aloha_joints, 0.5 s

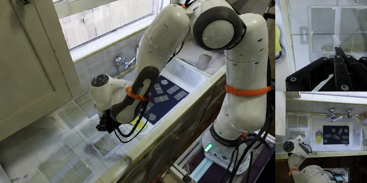R joints 26 22 14 -131 -13 152 48, 399 354 84, 0 1 -100, -3 100 0, 1. Camera -49 565 868, 51 -46 -73, -67 -74 0
[0.456, 0.380, 0.246, -2.279, -0.227, 2.654, 0.844, 0.01]

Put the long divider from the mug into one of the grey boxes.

[0.463, 0.387, 0.238, -2.282, -0.231, 2.665, 0.852, 0.00]
